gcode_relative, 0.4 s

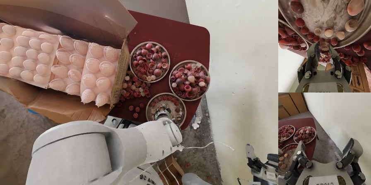R 456 -350 297, 92 25 -29, 25 -97 -2, 126. L 357 20 82, 27 1 -96, -87 44 -24, 29. Camera 389 200 704, -3 -2 -100, 53 -85 0

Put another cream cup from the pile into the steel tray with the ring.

T2 G91 G1 X7.7 Y-19.7 Z-4.5 A-2.7 B-0.8 C4.6 S23.2
